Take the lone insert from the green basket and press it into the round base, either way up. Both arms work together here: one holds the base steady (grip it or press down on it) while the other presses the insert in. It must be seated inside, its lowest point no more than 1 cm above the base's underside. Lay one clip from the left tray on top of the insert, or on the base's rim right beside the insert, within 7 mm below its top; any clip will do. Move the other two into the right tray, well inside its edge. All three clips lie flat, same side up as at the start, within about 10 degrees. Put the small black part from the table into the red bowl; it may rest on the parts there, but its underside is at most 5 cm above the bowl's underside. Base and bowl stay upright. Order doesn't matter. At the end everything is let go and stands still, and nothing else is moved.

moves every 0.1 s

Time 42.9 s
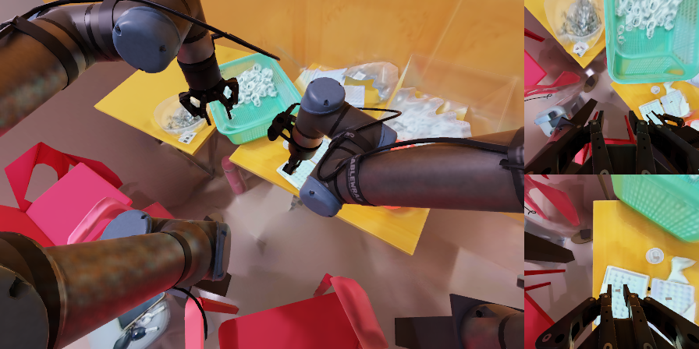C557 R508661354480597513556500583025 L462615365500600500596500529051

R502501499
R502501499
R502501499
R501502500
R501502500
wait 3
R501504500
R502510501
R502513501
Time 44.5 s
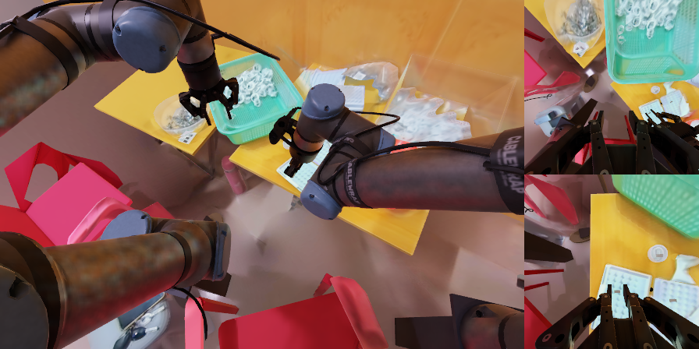C557 R509665354480597513556500583025 L462615365500600500596500529051

R500500500500500500475
R500500500500500500475
R500500500500500500475
R500500500500500500490
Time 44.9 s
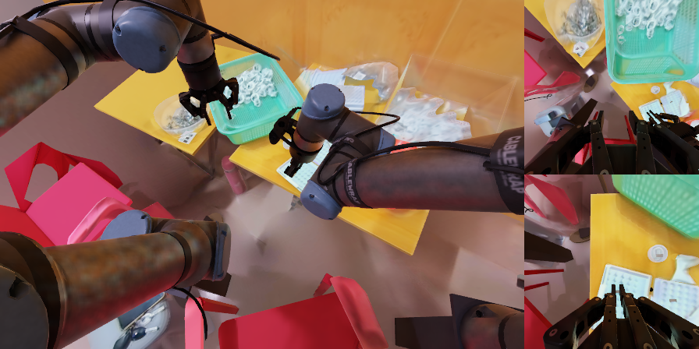C557 R509665354480597513556500583010 L462615365500600500596500529051

R500494500500500500490
R500488500500500500490
R499485500
R498489501
R498494501
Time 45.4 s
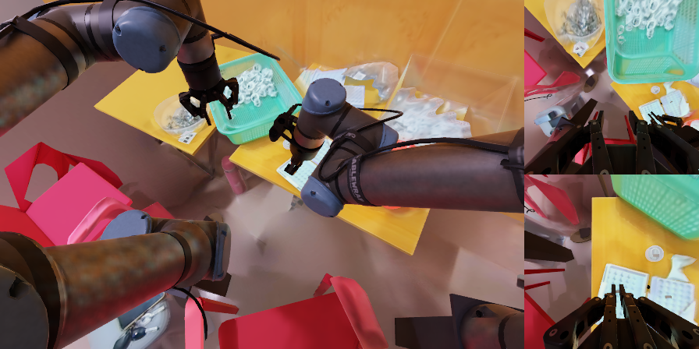C557 R509662354481597513556500583010 L462615365500600500596500529051

R498497501
R498497501
R498497501
R498497501
R499498501
hold
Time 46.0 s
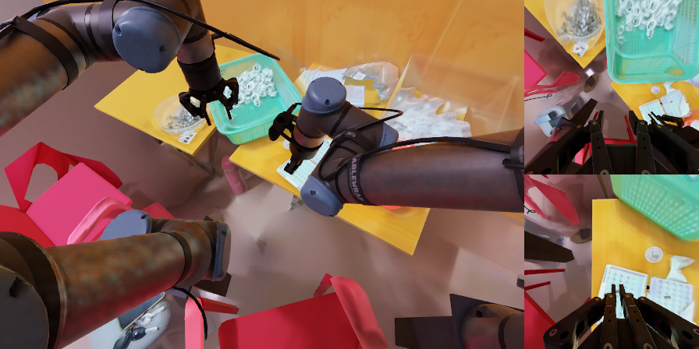C557 R509661354480597513556500583010 L462615365500600500596500529051

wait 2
R514502510
R546506532
R577510549
R576512544
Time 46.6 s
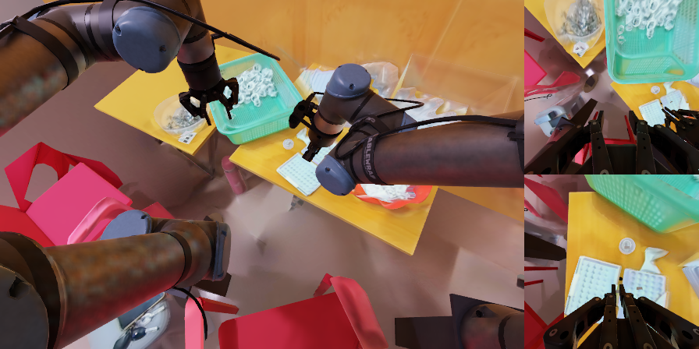C557 R525662366480597514556500583010 L462615365500600500596500529051

R543508521
R513505504
R502503498
R501503498
R501503498
R501503498
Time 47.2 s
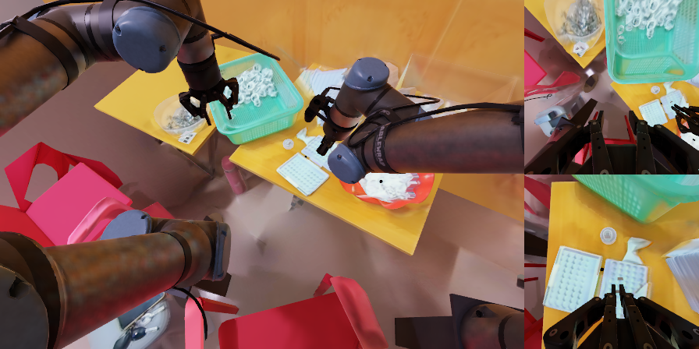C557 R532663369480597514556500583010 L462615365500600500596500529051

R501502499
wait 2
R500502500
R500503500
R500503500500500500515
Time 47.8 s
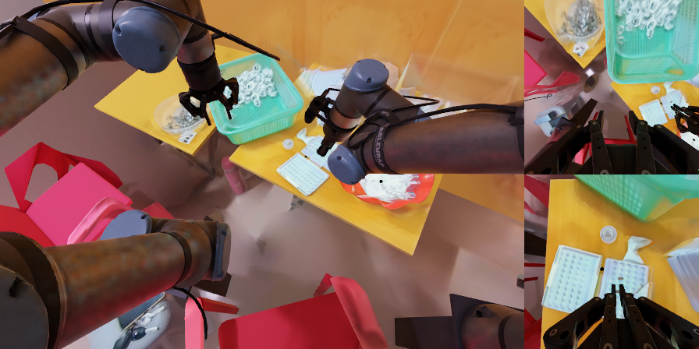C557 R532664369480597513556500583010 L462615365500600500596500529051

R500502500500500500515
R500500500500500500515
R500500500500500500507
R500493500500500500540
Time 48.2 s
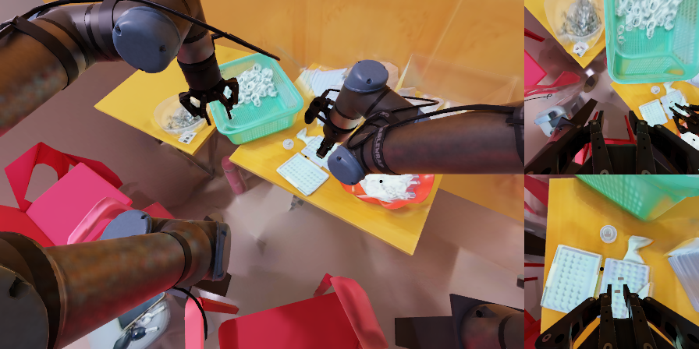C557 R532665369480597513556500583025 L462615365500600500596500529051

R500487500500500500540
R500484500500500500540
R498489502501500500540
R498494502500500500536
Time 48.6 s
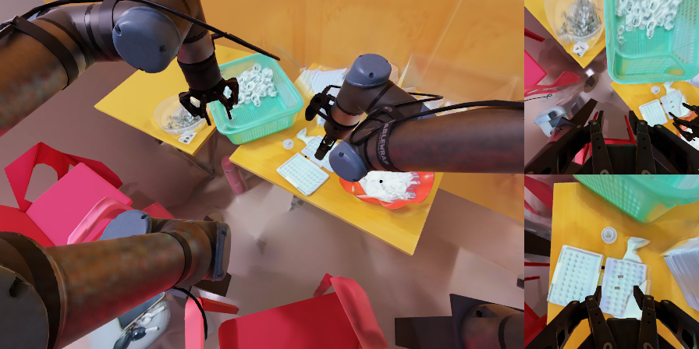C557 R533661369481597513556500583070 L462615365500600500596500529051

R499497502500500500524
R499497502500500501511
R499498502
R499498501
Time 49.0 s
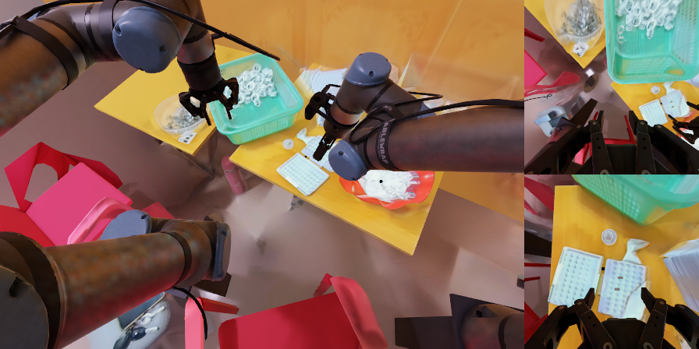C557 R532661369480597513556500583087 L462615365500600500596500529051

hold
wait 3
R493502500499502500500
R473506498496506500500
R448511496492512500500
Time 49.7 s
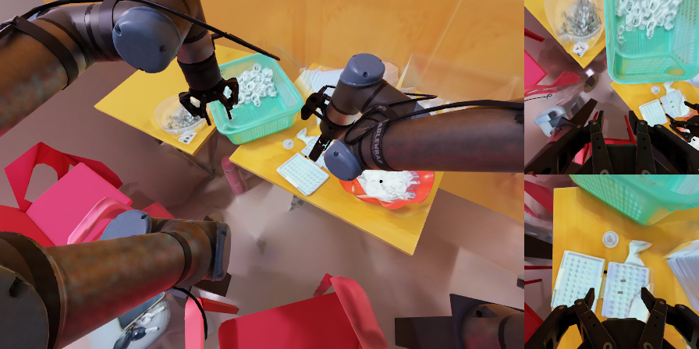C557 R527662369481597511560503580087 L462615365500600500596500529051

R431513493490516499500
R434514490490516498500
R452511491493512499500
R476506495497506500500
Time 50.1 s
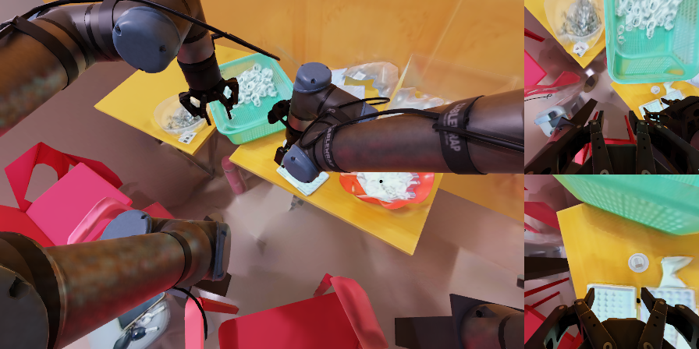C557 R507666365484599504573509568087 L462615365500600500596500529051

R492501499
R497499501
R498499501
R498499501
R498499501
hold
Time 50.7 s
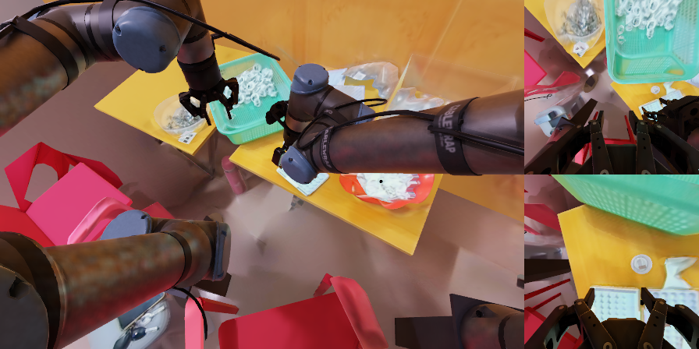C557 R506666365483599504573510567087 L462615365500600500596500529051

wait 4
R501501499
R502502498
R502503497499499500500
R503504496
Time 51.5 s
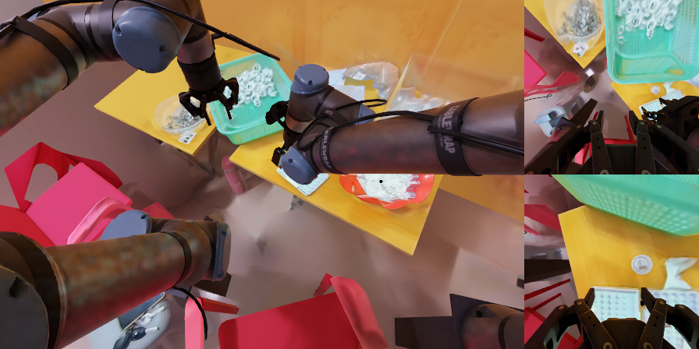C557 R506667365483598504573510568087 L462615365500600500596500529051

R503504496
R503503498
R503503497
R503503497
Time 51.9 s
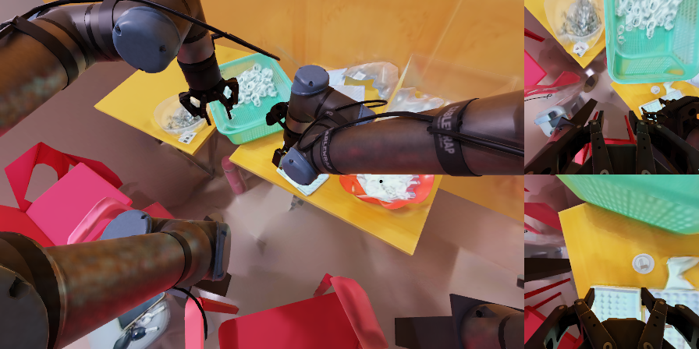C557 R506667364483598503573510568087 L462615365500600500596500529051

R503504496
R503503497
R503502496
R503502496
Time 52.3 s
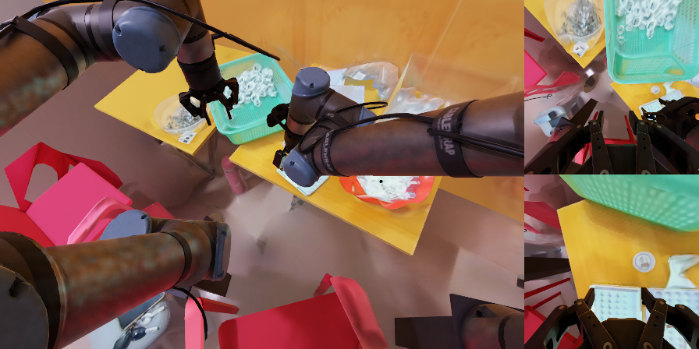C557 R507668364483599503573510568087 L462615365500600500596500529051

R504501496
R503500497
R504500497
R503500497
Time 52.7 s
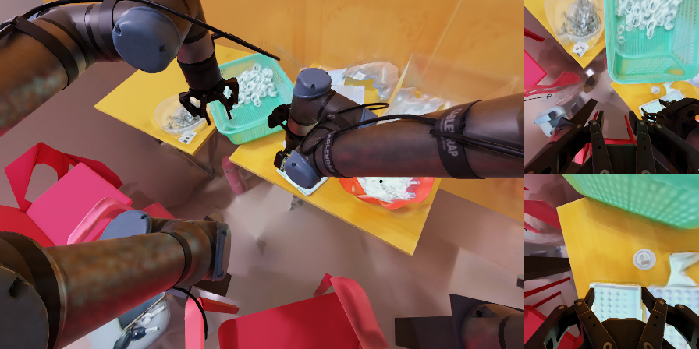C557 R507668363483599503573510568087 L462615365500600500596500529051

R503500497
R502500498
R501500499
R501500499
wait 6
R501501499
hold
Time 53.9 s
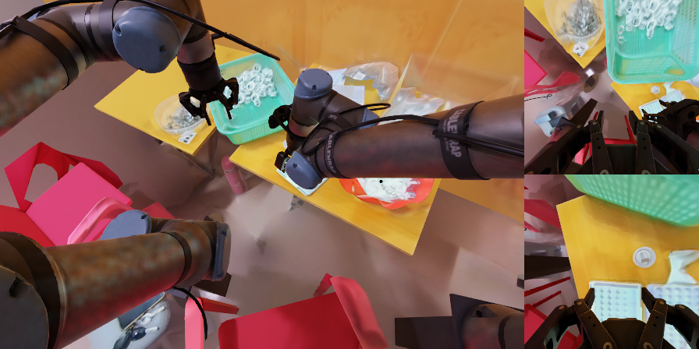C557 R508668362483599503573510568087 L462615365500600500596500529051

R501501499
R501501499
R502501498
R502500498
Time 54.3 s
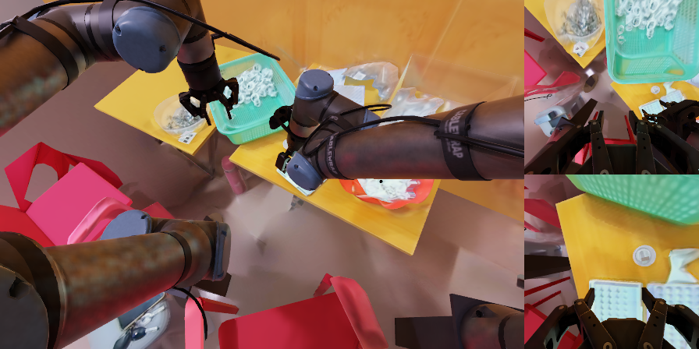C557 R508668362483599503573510568087 L462615365500600500596500529051

R502500498
R501500498
hold
hold
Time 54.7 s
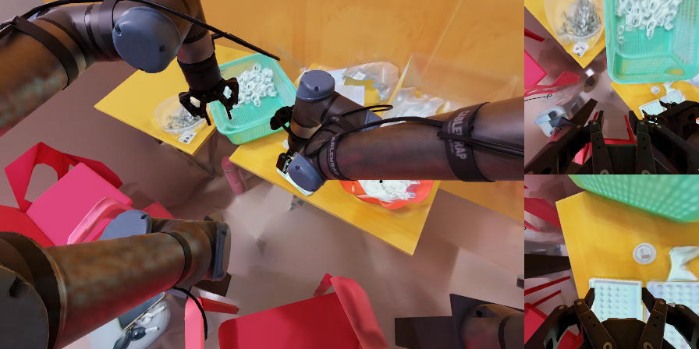C557 R509668361483599503573510568087 L462615365500600500596500529051

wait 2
R504500496499500499500
R508500491498500498500
R512501487496500497500
R512501487496500497500
R512501487496500497500
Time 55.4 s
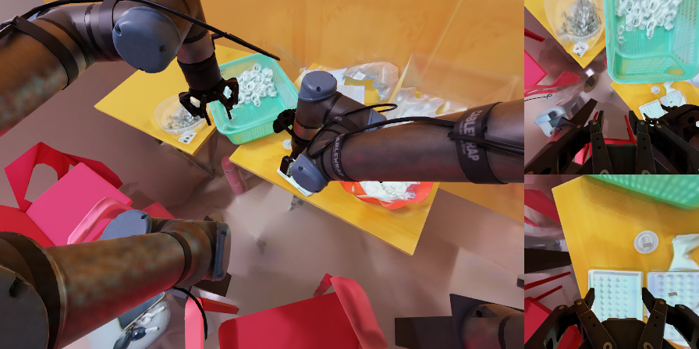C557 R513668357487599499573511567087 L462615365500600500596500529051

R512500488496500497500
R508500491497500497500
R508500492497500497500
R509500491497500497500
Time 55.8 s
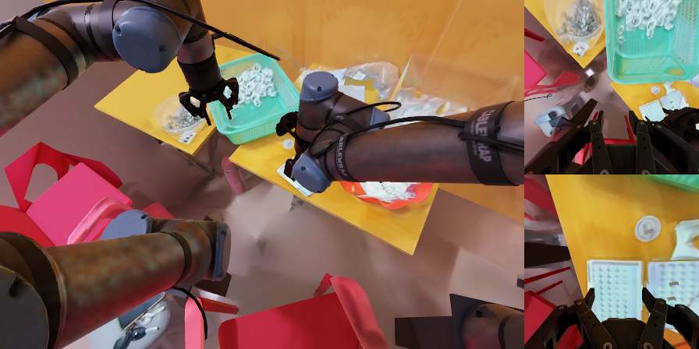C557 R516668353490599495574511567087 L462615365500600500596500529051

R511500488497500497500
R512501487496500497500
R512501487496500497500
R512501487496500497500
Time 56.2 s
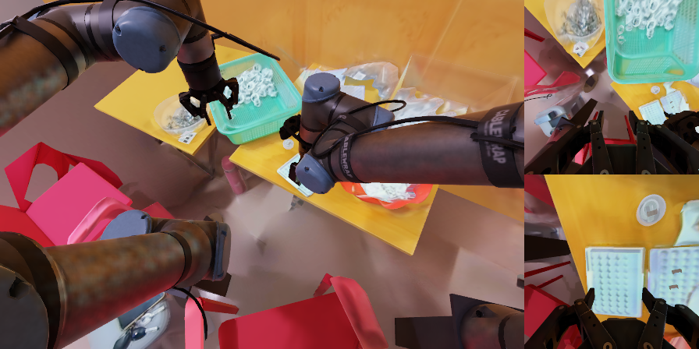C557 R520669349494599490574511566087 L462615365500600500596500529051

R509500492
R509500492498500498500
R509500490497500498500
R512501487496500497500
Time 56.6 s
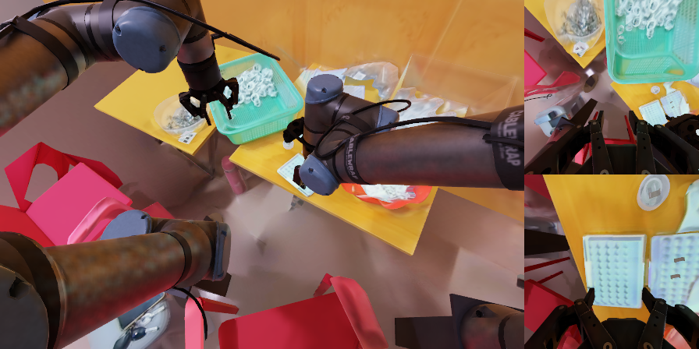C557 R523669345497599487574511566087 L462615365500600500596500529051

R511501489496500497500
R510501490497500498500
R509500491497500498500
R508500492497500498500
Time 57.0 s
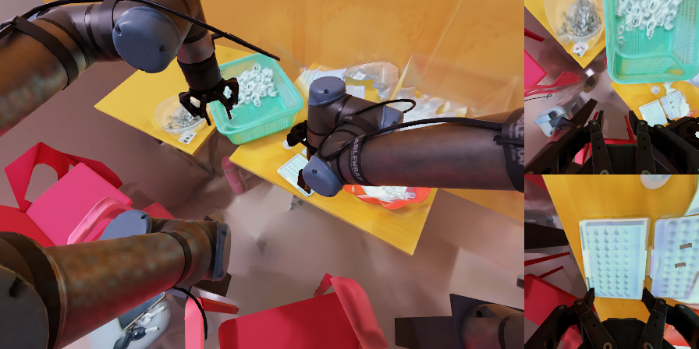C557 R527669342499599483574512566087 L462615365500600500596500529051

R507500494497500498500
R504499496
R503499498
R502494499
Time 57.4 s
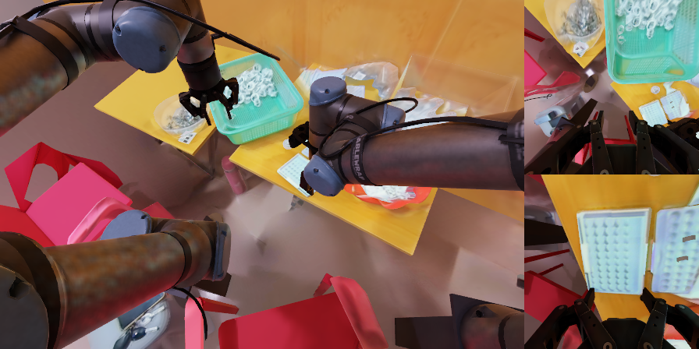C557 R528669340501598481575512565087 L462615365500600500596500529051

R501490500
R501485500500500500460
R499483501501500500460
R499484501501500500460
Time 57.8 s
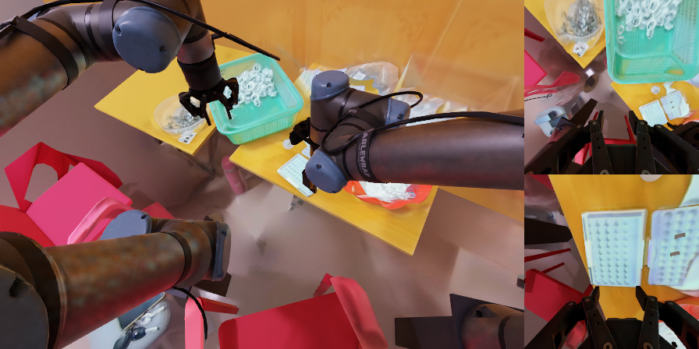C557 R529664340501598481575512565063 L462615365500600500596500529051

R499490502501500500460
R499495502500500500470
R499498502500500500478
R499498502500500500491
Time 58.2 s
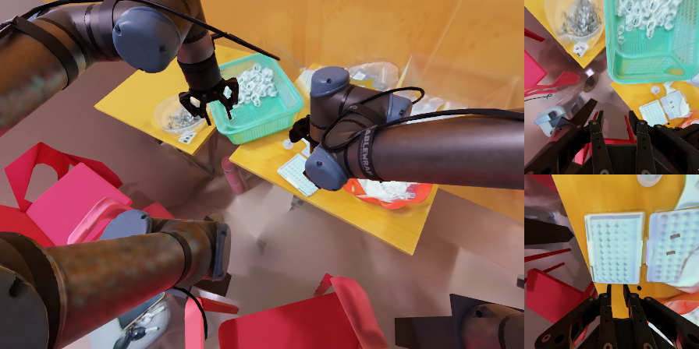C557 R529662340501598482575511566026 L462615365500600500596500529051

R499499502
R499499502
hold
hold
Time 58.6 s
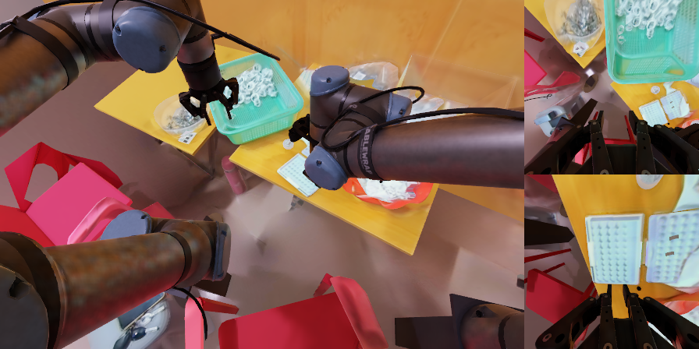C557 R528662340501598482575512566025 L462615365500600500596500529051

hold
R502501502499500498500
R507503506497499494500
R515504511494499487500
R521503515491498483500
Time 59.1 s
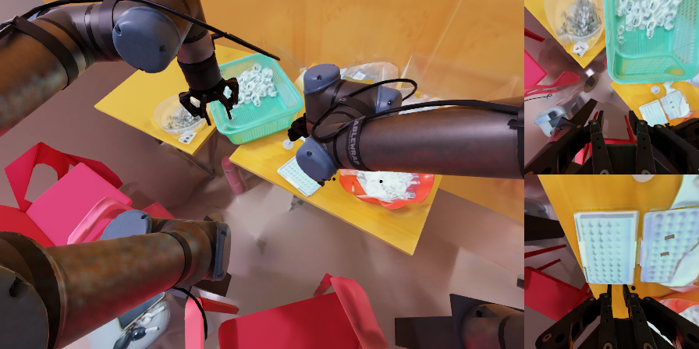C557 R532663343511597477575507566025 L462615365500600500596500529051

R523500515490498481500
R521498513490498484500
R515498508493499488500
R508499504497499495500
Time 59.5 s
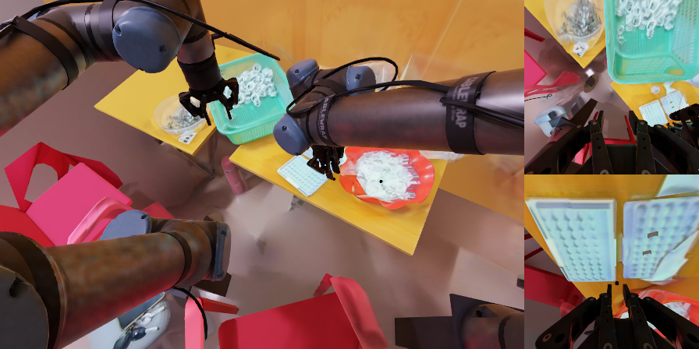C557 R538662347529590467574500567025 L462615365500600500596500529051

R502500501
hold
hold
hold
R502505497498500498500
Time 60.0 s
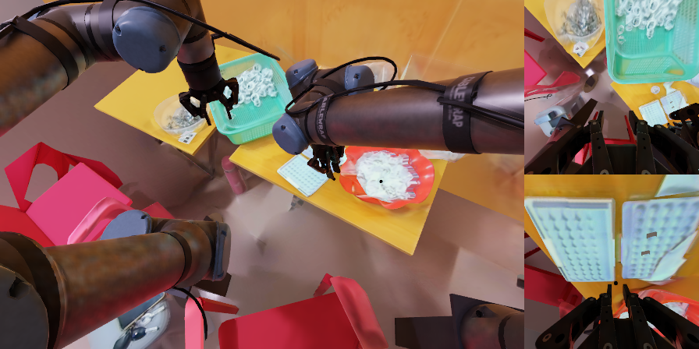C557 R539662347530590467574500567025 L462615365500600500596500529051

R504513493493500494500
R505517491491500492500
R502511495494500495500
R500503499
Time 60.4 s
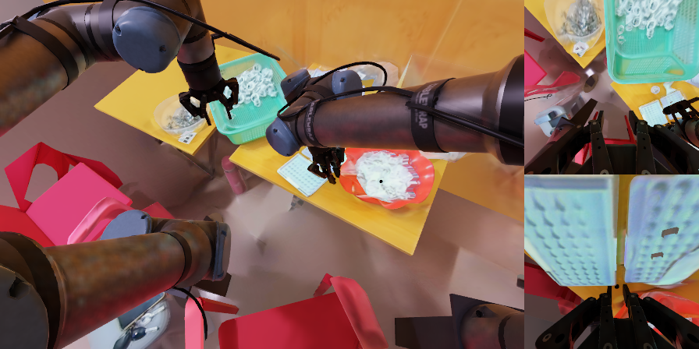C557 R540666345536585461574500567025 L462615365500600500596500529051

hold
hold
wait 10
R499501500500500500475
R499502500500500500475
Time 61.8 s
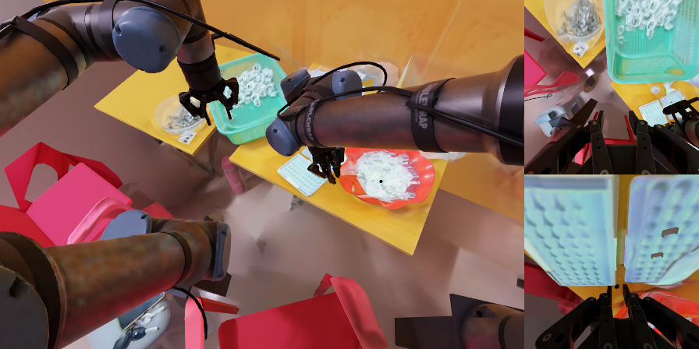C557 R540666345536585461574500567017 L462615365500600500596500529051

R499501500500500500475
R499500500500500500491
R499500500500500500493
R499500500500500500493
R498494501500500500493
R496489503
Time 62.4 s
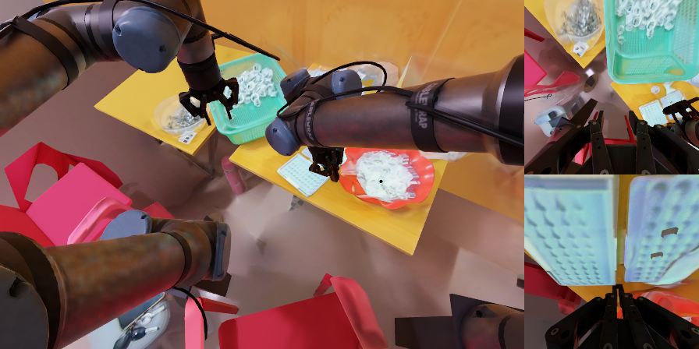C557 R540666345536585460574500567007 L462615365500600500596500529051

R495484504
R496489504
R498494502
hold
